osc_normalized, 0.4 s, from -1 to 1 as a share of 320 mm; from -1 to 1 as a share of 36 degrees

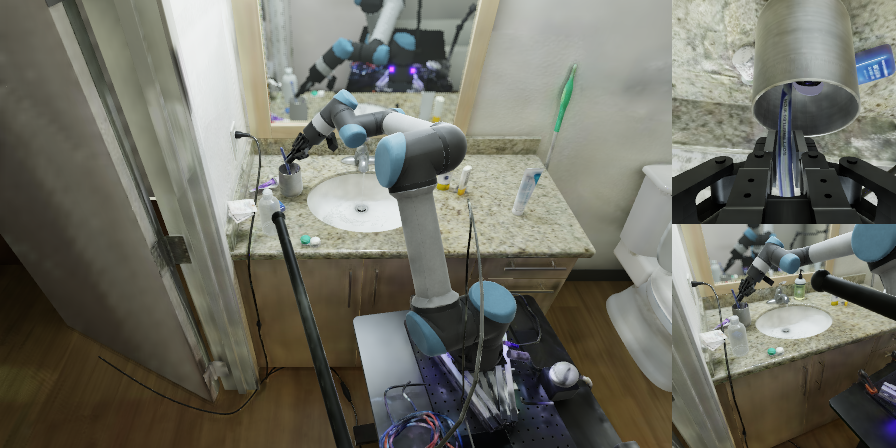R 696 443 145, 2 69 -73, -100 0 -2, 10. Camera -574 487 1015, 72 -12 -69, -16 -99 1

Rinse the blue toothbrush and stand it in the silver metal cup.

[0.000, 0.000, 0.002, 0.000, 0.000, 0.000, 0.93]
